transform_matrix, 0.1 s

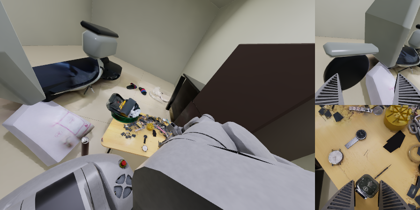R 87 -537 75, 22 2 -97, 5 -100 -1, 51. L 347 259 234, 94 -3 -34, 9 -94 32, 119. Base. Head -52 45. Camera 38 -29 653, 39 -77 -51, -66 -62 43
right matrix: 0.973 0.054 0.224 0.087 0.049 -0.998 0.025 -0.537 0.225 -0.013 -0.974 0.075; gripper: 0.051
left matrix: 0.334 0.090 0.938 0.347 0.327 -0.945 -0.026 0.259 0.884 0.315 -0.345 0.234; gripper: 0.119
base: 0.000 0.000 0.000
head: -0.903 0.793

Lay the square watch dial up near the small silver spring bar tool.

right matrix: 0.977 0.050 0.206 0.069 0.047 -0.999 0.020 -0.527 0.206 -0.010 -0.978 0.054; gripper: 0.048
